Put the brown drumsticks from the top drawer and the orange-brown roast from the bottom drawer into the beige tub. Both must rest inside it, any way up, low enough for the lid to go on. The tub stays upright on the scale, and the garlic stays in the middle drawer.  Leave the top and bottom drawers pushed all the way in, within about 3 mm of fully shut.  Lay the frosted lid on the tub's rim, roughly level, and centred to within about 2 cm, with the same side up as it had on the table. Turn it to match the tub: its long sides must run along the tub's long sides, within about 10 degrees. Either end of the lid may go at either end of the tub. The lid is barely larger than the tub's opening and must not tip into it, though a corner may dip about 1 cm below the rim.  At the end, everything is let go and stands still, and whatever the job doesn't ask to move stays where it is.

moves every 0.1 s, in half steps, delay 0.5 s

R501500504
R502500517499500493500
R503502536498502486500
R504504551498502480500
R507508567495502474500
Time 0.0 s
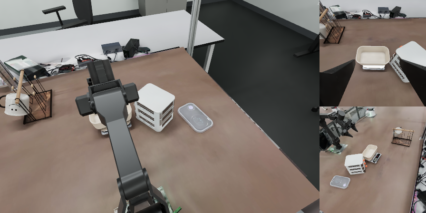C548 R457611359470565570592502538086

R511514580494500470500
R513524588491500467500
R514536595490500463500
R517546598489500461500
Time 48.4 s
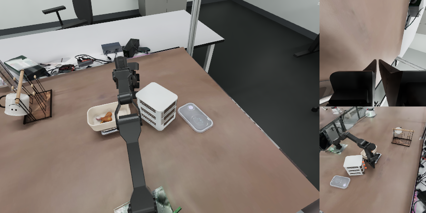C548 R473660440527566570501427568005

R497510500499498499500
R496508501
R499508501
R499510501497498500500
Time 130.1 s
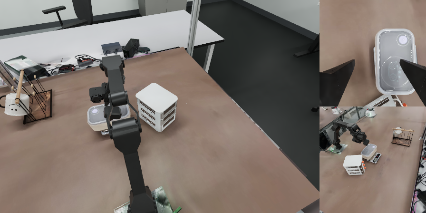C548 R446643369462592488472501596086

hold
hold
hold
hold
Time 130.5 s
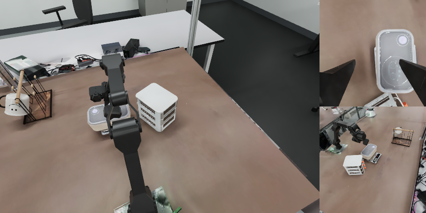C548 R446643369462592488472501596086

hold
hold
hold
hold
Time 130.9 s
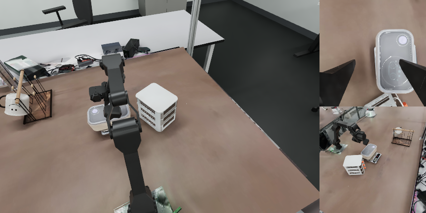C548 R446643369462592488472501596086

hold
hold
hold
hold
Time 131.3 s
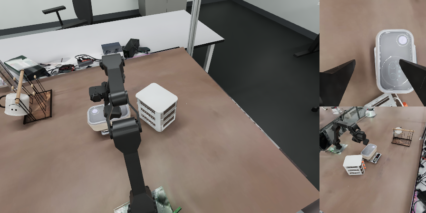C548 R446643369462592488472501596086

done
